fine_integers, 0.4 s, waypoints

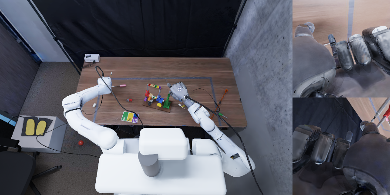R 449 -102 331, 62 19 -76, -73 -21 -65, 27, tips -52 -147 238, -47 -180 238, -25 -147 137, -3 -149 133, 15 -155 126. L 585 389 104, -31 6 -95, 70 69 -19, 37, tips -74 143 228, -74 190 228, -35 153 129, -16 156 127, 5 164 120. Camera -160 41 1321, 48 2 -88, -1 -100 -2
44878,-10171,33071,-20082,15137,-5464,2665,-5161,-14668,23841,-4746,-18047,23811,-2460,-14659,13663,-317,-14859,13336,1501,-15462,12594,58505,38882,10376,-11302,-25869,1032,3728,-7398,14314,22780,-7364,18969,22818,-3453,15287,12858,-1574,15577,12667,518,16395,11965

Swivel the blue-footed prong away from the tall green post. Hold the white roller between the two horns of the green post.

47351,-10045,25835,-19185,19176,-998,2900,-5155,-14680,23837,-4739,-18028,23805,-2460,-14660,13662,-317,-14859,13336,1501,-15463,12594,51464,51467,8312,-7595,-27903,-1332,4000,-7387,14337,22776,-7351,18940,22814,-3453,15288,12858,-1567,15563,12687,518,16395,11965
